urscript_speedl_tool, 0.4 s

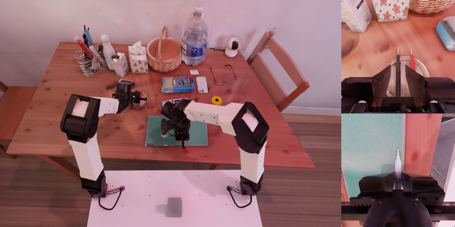R 70 855 383, 5 100 0, 2 0 -100, 11. L -176 868 635, 12 66 74, 99 1 -16, 26. Camera 923, 2 86 51, 100 -2 0

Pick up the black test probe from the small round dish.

speedl(in_tool([-0.012, -0.001, 0.034, 0.00, 0.00, 0.00]), a=5) # right
rq_move(231) # right
speedl(in_tool([-0.033, -0.001, 0.028, 0.00, 0.00, 0.00]), a=5) # left
rq_move(181) # left
